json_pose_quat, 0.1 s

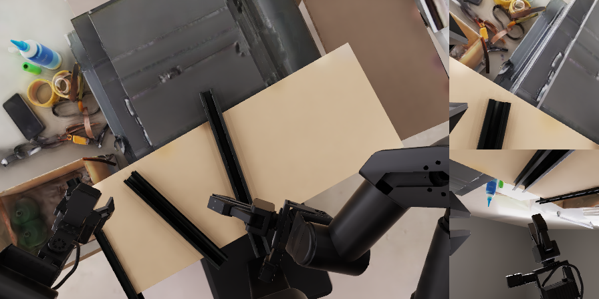R 298 29 174, 58 81 -12, -2 16 99, 14. L 399 299 117, 41 -16 -90, -72 -66 -21, 67. Camera 401 -39 910, 0 2 -100, -33 -94 -2
{"right": {"position": [0.298, 0.029, 0.174], "rotation": [0.237, 0.191, 0.725, 0.618], "gripper": 0.014}, "left": {"position": [0.399, 0.299, 0.117], "rotation": [0.016, -0.884, 0.410, -0.225], "gripper": 0.067}}

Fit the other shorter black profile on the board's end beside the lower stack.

{"right": {"position": [0.298, 0.029, 0.173]}, "left": {"position": [0.399, 0.262, 0.114], "rotation": [0.000, -0.819, 0.528, -0.225], "gripper": 0.068}}
